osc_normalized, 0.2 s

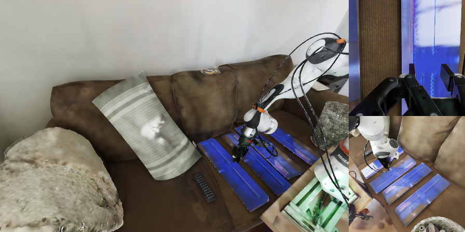R 366 38 74, -21 52 -83, 8 85 52, 41. Camera 2 738 883, 68 -44 -59, -51 -86 5

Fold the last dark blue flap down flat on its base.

[-0.008, -0.034, 0.002, -0.001, -0.001, -0.006, 0.08]
